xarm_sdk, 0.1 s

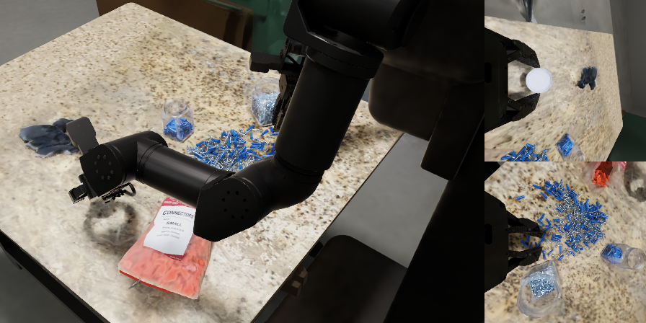R 315 -93 61, 19 16 -97, 64 -77 0, 27. L 524 357 65, 61 -19 -77, -30 -95 0, 68. Camera -206 730 898, 43 -56 -71, -79 -61 0
right.set_servo_cartesian([314.7, -92.6, 61.4, 179.7, -14.5, 40.1])
right.set_gripper_position(239)
left.set_servo_cartesian([523.8, 357.3, 64.7, 179.8, -40.1, -17.3])
left.set_gripper_position(607)

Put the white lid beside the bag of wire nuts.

right.set_servo_cartesian([314.8, -92.6, 61.4, 179.7, -14.4, 40.1])
left.set_servo_cartesian([522.3, 360.8, 64.7, 179.8, -39.9, -16.9])
left.set_gripper_position(522)
